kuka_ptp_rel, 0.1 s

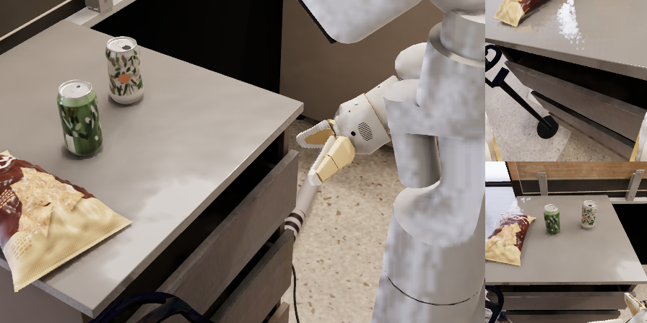R joints -50 -7 41 128 79 45 -83, 285 -142 -3, 65 58 -49, 51 -81 -28, 161. Camera -108 744 777, 38 -68 -63, -87 -49 0

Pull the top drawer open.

PTP_REL {A1 -0.10, A2 1.41, A3 1.56, A4 0.79, A5 3.11, A6 -1.92, A7 -2.22}
